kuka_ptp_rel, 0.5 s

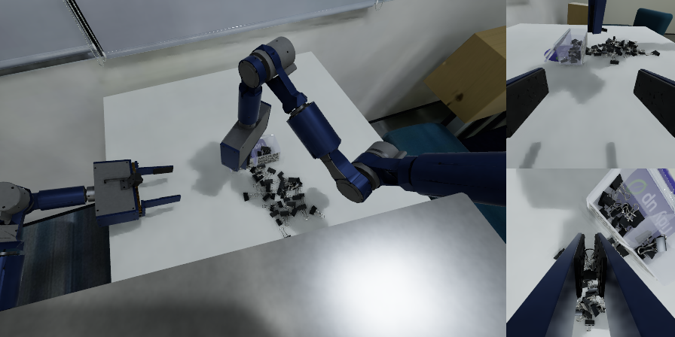R joints -52 103 64 -83 8 117 -15, 478 -77 90, 6 7 -100, 74 -67 0, 9. L joints -94 -86 98 -103 -70 81 69, 464 124 86, 11 -93 -35, -99 -12 0, 86. Torso joints 495. Base. Head -14 58. Camera 117 -14 655, 51 -13 -85, -25 -97 0

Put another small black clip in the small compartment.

R: PTP_REL {A1 1.72, A2 -4.91, A3 1.24, A4 1.42, A5 9.01, A6 -5.97, A7 -17.65}
R: GRIP(0.0)
